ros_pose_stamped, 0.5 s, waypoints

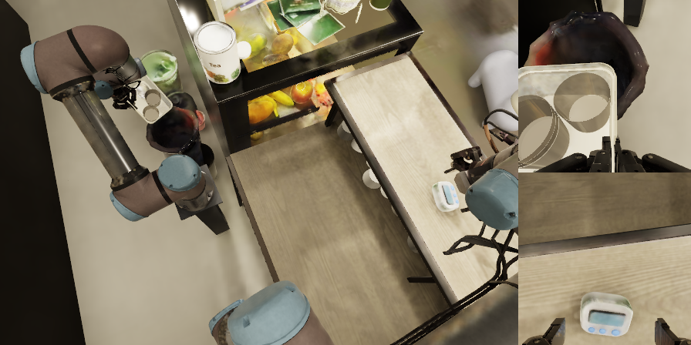R 591 -84 396, 8 3 -100, 21 98 5, 87. L -134 896 -190, 18 -15 -97, -93 -36 -11, 4. Camera 94 -59 1056, 14 30 -94, 91 -42 0
right_pose: {position: {x: 0.5906, y: -0.0842, z: 0.3965}, orientation: {x: 0.105, y: 0.994, z: 0.019, w: 0.037}}
right_gripper: {position: 0.0875}
left_pose: {position: {x: -0.1340, y: 0.8961, z: -0.1898}, orientation: {x: 0.815, y: -0.567, z: 0.118, w: 0.012}}
left_gripper: {position: 0.0040}

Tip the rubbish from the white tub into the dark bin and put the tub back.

right_pose: {position: {x: 0.5906, y: -0.0842, z: 0.3965}, orientation: {x: 0.105, y: 0.994, z: 0.020, w: 0.037}}
right_gripper: {position: 0.0876}
left_pose: {position: {x: -0.1053, y: 0.8817, z: -0.1633}, orientation: {x: 0.743, y: -0.642, z: -0.115, w: -0.152}}
left_gripper: {position: 0.0000}
